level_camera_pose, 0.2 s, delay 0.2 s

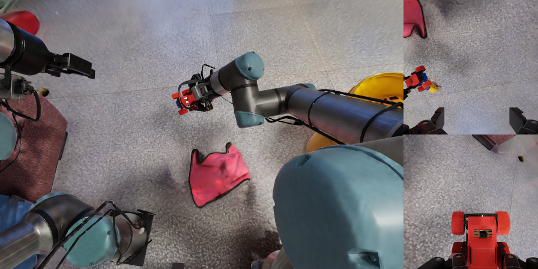R -82 616 448, -61 75 24, -34 -52 78, 38. L -336 347 343, 4 89 45, -99 -1 12, 87. Camera 876, -6 90 43, 100 6 0
R479654362439575524466448578038 L416587336504589545401499512087

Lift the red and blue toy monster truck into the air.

R478636379430557543505444583000
